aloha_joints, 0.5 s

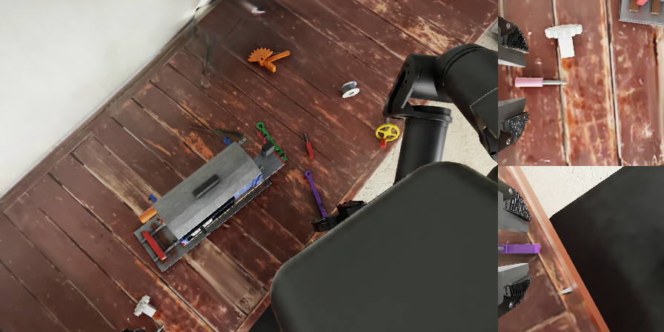R joints -42 -43 136 -125 73 61 67, 77 -175 32, 13 -8 -99, 50 87 -1, 39. L joints -9 80 -55 -108 -2 17 -41, 239 386 64, -1 -16 -99, -100 7 0, 39. Camera 180 48 953, 18 -20 -96, -75 -66 0
[-0.163, 1.402, -0.958, -1.892, -0.042, 0.299, -0.719, 0.47, -0.728, -0.754, 2.379, -2.177, 1.276, 1.066, 1.161, 0.47]

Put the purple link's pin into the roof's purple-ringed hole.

[-0.163, 1.402, -0.958, -1.892, -0.042, 0.299, -0.719, 0.49, -0.710, -0.741, 2.356, -2.127, 1.227, 1.048, 1.110, 0.41]
